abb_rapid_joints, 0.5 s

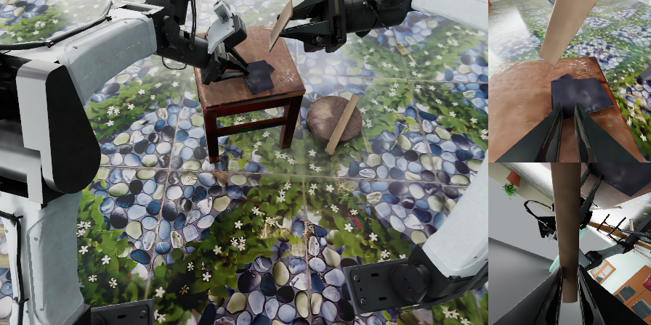R joints 1 119 98 -41 -83 85, 439 -114 389, 4 99 -11, -84 -3 -55, 24. L joints -22 139 118 -36 53 51, 475 -44 263, 0 -86 -51, -100 -1 0, 20. Camera 67 18 677, 40 -7 -92, -14 -99 2
T_ROB_R: MoveAbsJ [1.4,118.7,97.6,-40.5,-83.1,85.1], vmax, fine, tool0;
T_ROB_R: g_MoveTo 23.7;
T_ROB_L: MoveAbsJ [-21.5,139.4,117.6,-35.7,53.2,51.3], vmax, fine, tool0;
T_ROB_L: g_MoveTo 19.8;

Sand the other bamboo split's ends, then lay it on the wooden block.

T_ROB_R: MoveAbsJ [5.3,123.7,105.8,-47.7,-81.6,114.3], vmax, fine, tool0;
T_ROB_R: g_MoveTo 0.0;
T_ROB_L: MoveAbsJ [-21.5,140.9,117.6,-37.8,51.3,51.2], vmax, fine, tool0;
T_ROB_L: g_MoveTo 20.0;
